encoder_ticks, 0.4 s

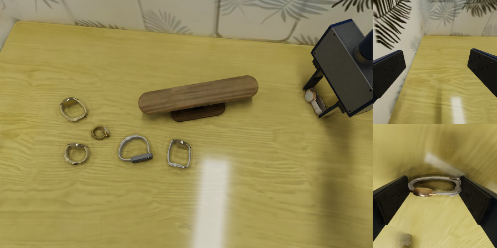R joints -43 93 116 -48 -18 88 49, 587 -342 20, 7 3 -100, -91 -42 -7, 68. L joints -44 -90 108 -146 33 34 -22, 389 401 142, 93 1 -36, 2 -100 1, 86. Camera 271 -94 561, 39 8 -92, 10 -99 -5
1559,3110,3364,1506,1844,3045,2606,68,1550,1028,3279,390,2420,2431,1801,86

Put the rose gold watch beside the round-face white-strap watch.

1562,3114,3360,1476,1843,3078,2603,60,1556,1024,3280,393,2423,2423,1802,86
